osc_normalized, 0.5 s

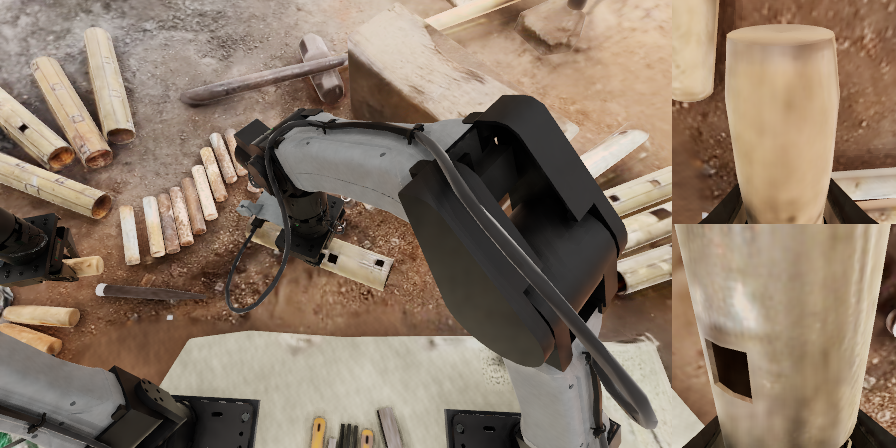R 265 62 98, -5 -5 -100, 93 -36 -3, 49. L 217 466 85, -2 -3 -100, 97 23 -3, 30. Camera 43 13 646, 44 3 -90, 5 -100 -2

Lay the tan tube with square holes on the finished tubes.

[-0.092, -0.220, 0.041, 0.017, -0.016, -0.565, 0.84, 0.052, -0.400, 0.003, 0.001, 0.005, -0.146, 1.00]
